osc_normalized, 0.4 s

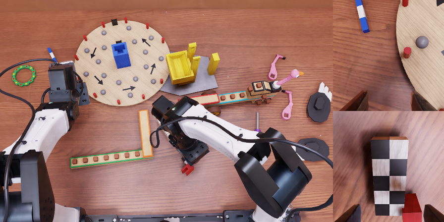R 200 -63 50, -20 -15 -97, -78 -58 25, 52. L 406 297 79, 59 20 -78, 20 -97 -10, 36. Camera 48 24 895, 32 -2 -95, -3 -100 1

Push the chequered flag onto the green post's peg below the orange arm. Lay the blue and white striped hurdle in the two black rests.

[-0.001, -0.003, -0.003, 0.000, 0.000, 0.000, -0.17, 0.230, 0.156, -0.052, -0.035, -0.064, 0.148, 0.21]
